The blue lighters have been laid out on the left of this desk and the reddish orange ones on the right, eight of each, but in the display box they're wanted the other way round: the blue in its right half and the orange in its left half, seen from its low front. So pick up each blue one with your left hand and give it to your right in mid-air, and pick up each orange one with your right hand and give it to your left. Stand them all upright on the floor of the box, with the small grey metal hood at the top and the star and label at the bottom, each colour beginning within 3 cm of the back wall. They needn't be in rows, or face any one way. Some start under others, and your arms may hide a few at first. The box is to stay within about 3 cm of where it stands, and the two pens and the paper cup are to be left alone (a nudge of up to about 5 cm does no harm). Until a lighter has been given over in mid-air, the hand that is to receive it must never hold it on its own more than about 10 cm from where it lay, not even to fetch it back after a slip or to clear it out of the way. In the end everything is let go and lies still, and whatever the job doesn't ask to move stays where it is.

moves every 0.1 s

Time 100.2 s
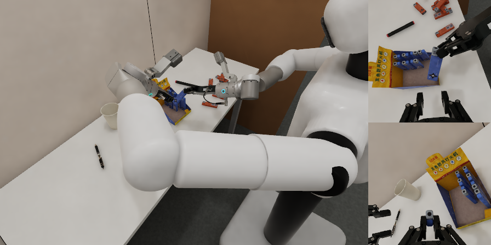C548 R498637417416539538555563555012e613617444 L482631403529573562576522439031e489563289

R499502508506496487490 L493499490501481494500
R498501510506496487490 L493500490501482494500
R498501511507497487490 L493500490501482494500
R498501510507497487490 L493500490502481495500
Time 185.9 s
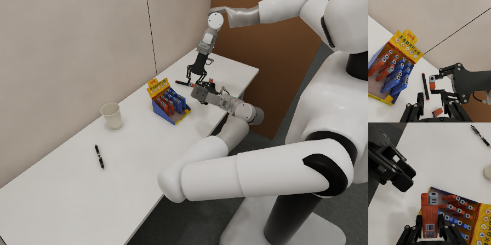C548 R506639429464579450407474525025e605564450 L510631415443525578536422551029e496613304

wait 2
L497501505
L495502509
L491502513e508514498
L490502516e510517498
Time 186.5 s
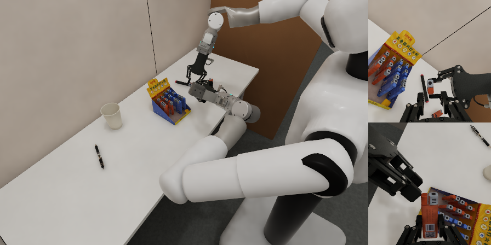C548 R506639429464579450407474525025e605564450 L508631419444524579537422551029e497615305

L490506512
L492504511
L494502508
L496500505e505508499
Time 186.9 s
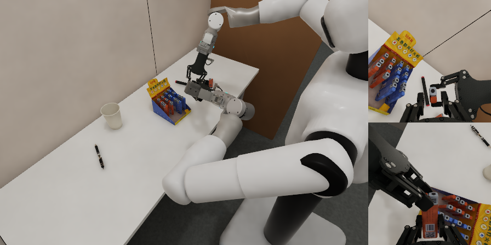C548 R506639429464579450407474525025e605564450 L505633422443525578536422551029e498618305

L498500503501500500471e505508498
L500501501501500499471
L500501500500500500483
L500500500500500500489
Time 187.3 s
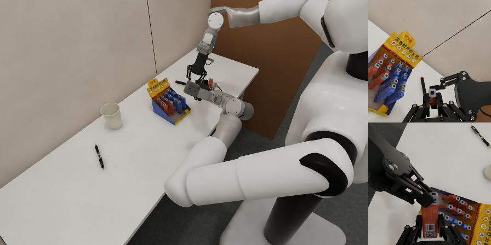C548 R506639429464579450407474525025e605564450 L504633423443524579536421550011e499620304

L500500500500500500489
L500500500500500500489
R500500500500500500516
R500499500500500500516
R503492505500500500513
R506486509
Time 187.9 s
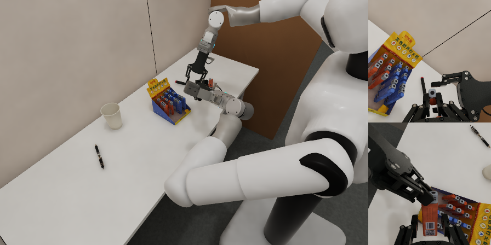C548 R507637430464579449407474525039e606564450 L504633423443524579536421550011e500620304

R510486518 L499500497e503505495
R514489524502500499500 L498500494e503506492
R515500529504501498500e506494501 L496502494499500500490
R514509530505501497500 L495502495498500501490
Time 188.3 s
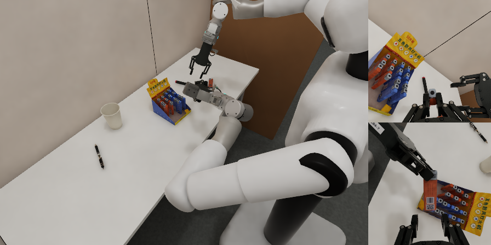C548 R511634439465580452407473524039e609562451 L503633421443525579536422551011e500620302

R516518531506501495500 L494502497495501501490
R516520531507500494500 L493503498493502502490
R516522529507500494500 L491501498491503503490
R515522528508500494500 L491502498489503503490
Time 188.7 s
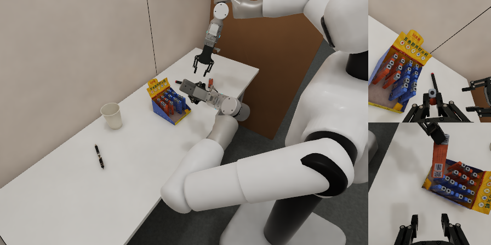C548 R517640451470586460405477522039e608563450 L501636420446534577540430559011e497617300

R516522528508500494500 L491499499489503503490
R516522528507500494500 L492500499489503503490
R516522529507500493500 L491500499489503504490
R516522528508501493500 L491501499489503504490
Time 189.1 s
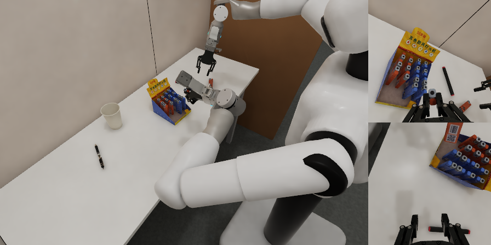C548 R522647462476592469404481519039e607564450 L499638419448545573546443568011e495612301

R516522528508501494500e498511502 L490501499489503504490
R516522528507500494500e498513502 L490501500488503503490
R513519526506500495500 L490501500488503503490
R512518526507500495500 L491499501489503504490
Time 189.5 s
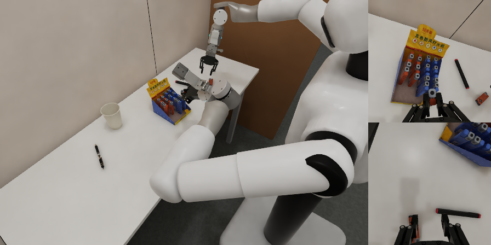C548 R527654473482596479403486517039e605568450 L495640419450555566552458574011e492607302

R515520527508500494500 L492500500489503504490
R516522528508500494500 L492501500489503503490
R516521527507500494500 L492501500489503503490e494479510
R516521526507501494500 L492501501489503504490e494476511
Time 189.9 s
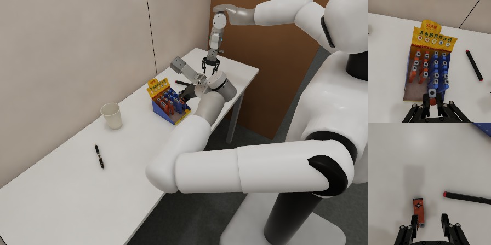C548 R532661484489599489402491516039e602572450 L493641418450564559557473578011e491601306

R511515517505501496500e498513500 L494499501493503503490
R509513513505500496500e498512500 L494500501493502502490
R506512512504500496500 L494502500491502503490
R505510510504500497500 L495500501493502503490e497480509
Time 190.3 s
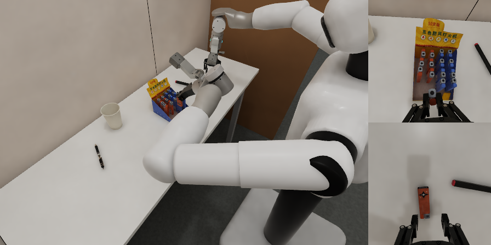C548 R535665490494600496401494516039e601576449 L491642418450569553560484578012e490596309

R505510508505500496500 L495502500493502502490e497476508
R507511508505500495500 L492500500492502503490
R507511506504500496500 L494500501493502503490
R506510505504500497500 L495501500495502502490
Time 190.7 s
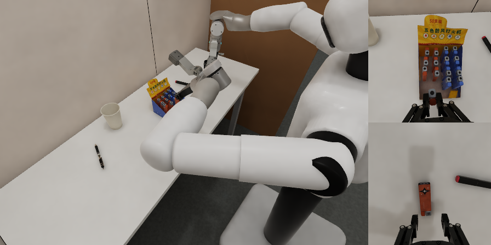C548 R535668492497600502401497516039e599577448 L489643418450573547563494577012e489589312

R505510503504500497500 L495502500495502501490e499482505
R504509502503500496500 L495502500495501501490e499480506
R504509501502500497500e499508500 L492500501497501503490
R505510501502500497500e501508501 L493503500497501502490
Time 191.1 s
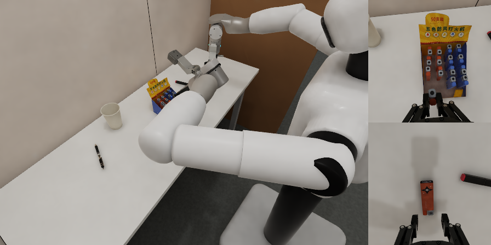C548 R537671494501600507401500516039e598578448 L487644417450575543565499576012e489585314

R501507498 L496502499
R500503498 Le500494501
R501501500
hold
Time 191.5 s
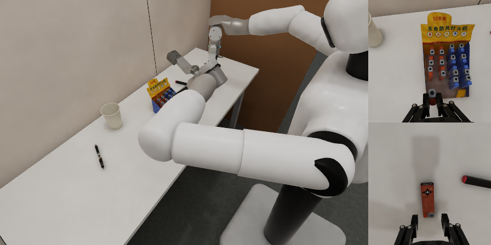C548 R536672493501600507401500516039e598579448 L486645417449575542565501576012e489583314

hold
R501501499
R501501499
hold
hold
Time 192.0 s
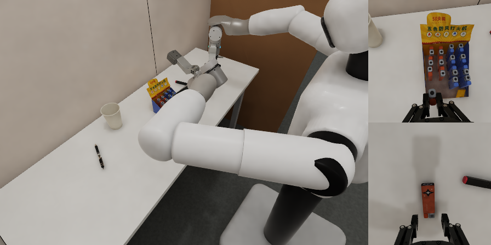C548 R537672493501600507401500516039e598580448 L486645417449575543565501576012e489584314

hold
R501507501500499500500 L496507504
R501514501 L492514507
R500521500500499500500 L489523507
R500525500501498500500 L488527508
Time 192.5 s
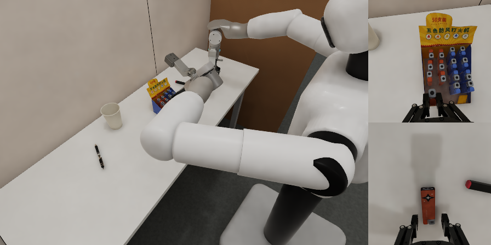C548 R536678493501600507401500514039e597583447 L483650421449574543565500576012e490586316

R502523500 L491531505
R503520500 L494533503
R503513502 L497532501
R502509502 L498530500
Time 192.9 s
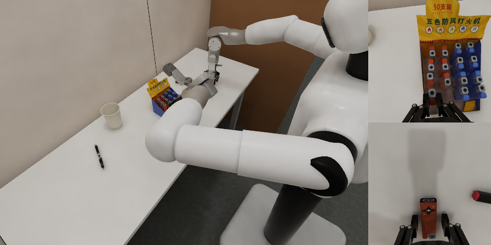C548 R536685493501600507401500513039e595587446 L481662422449574543565500576012e491591318

R502505502500500499461 L499522499
R502503501500500500461 L500516499
R502501501500500500474 L500509500
R501501501500500500476 L500507499e500496502
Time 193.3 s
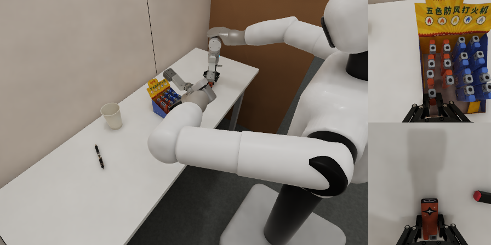C548 R537685493500600507401500513024e595588446 L481667422449575543565500576012e492593319

R501501501500500499476 L500504499e500494502
R501501500500500499476
R501492500
R501483500
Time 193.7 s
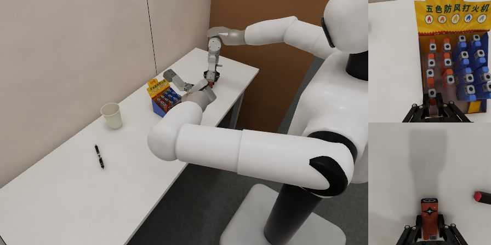C548 R537684493501600506401500513024e596587446 L481668422449575543565500576012e492592320

R499473498502498501490 L500501500500500500514
R497469494503495503490 L500501500500500500507
R493471485506489505490e529468515 L500500500500500500505
R491475480508486507490e532472513
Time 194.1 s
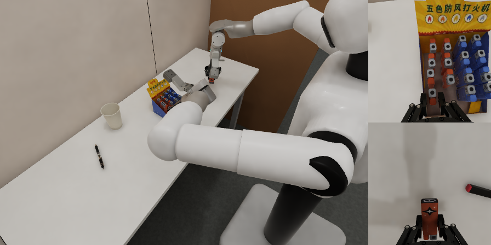C548 R536674490496599514400496503024e604575451 L481668422449575543565500576019e492591320

R484478469506484509490 L501493499
R485480469508483508490 L501486499
R487483470508483508490 L501479499501501500511
R490486470508484507490e522492505 L501477499501501499511
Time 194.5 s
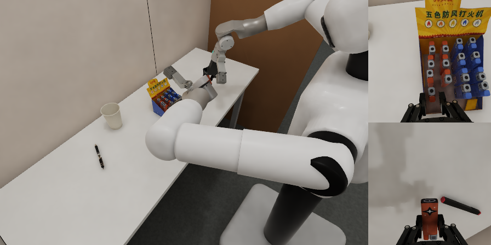C548 R530667478480595523404485478024e614567453 L482663422450575543565500576025e491589318

R491486472509484507490e520496505 L503477499501505496507
R486485468508484509490 L504476501502510493500
R486484469508484509490 L504476500503513491500
R488485470508483507490 L504476500503515490500
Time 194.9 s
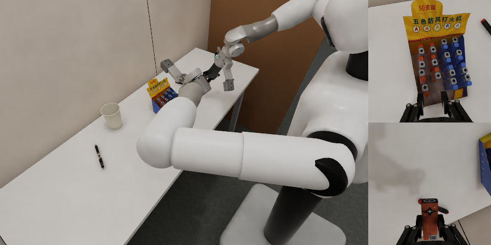C548 R525661465463589528414479453024e621565455 L485655422467579552576490564029e488584310

R490487471508484507490 L505477500503515489500
R490487472508484507490e510501502 L505476500504515489500e496498476
R491487473509484507490e510503502 L505477500503515490500e498501480
R489484471508484508490 L505479500503514489500
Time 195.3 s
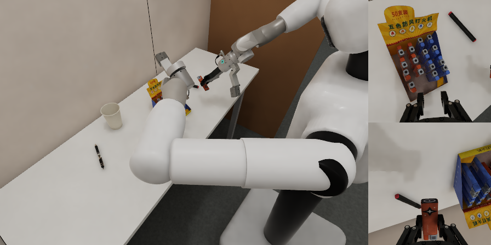C548 R521656454447580528430478432024e624564455 L489646422494580560586474543029e487582301

R488483470508484508490 L506479500503514489500
R489483473509484508490 L504479500503515489500
R491485473509484507490 L505478501503515489500
R491485474508485506490e505503501 L504479501503514489500
